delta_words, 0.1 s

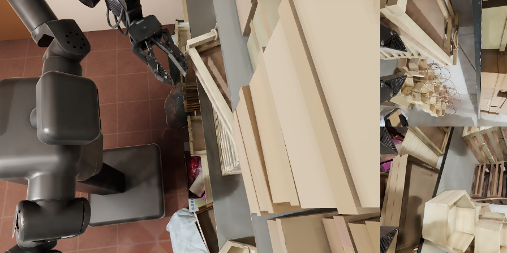R -33 894 -199, 72 57 39, 47 1 -88, 103. L -34 518 320, 59 22 -78, -80 0 -61, 37. Camera 950, 0 94 33, 100 0 0

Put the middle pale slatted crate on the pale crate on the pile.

L right 20 down 1 away 9 tipnear 1 tipright 1 open 1
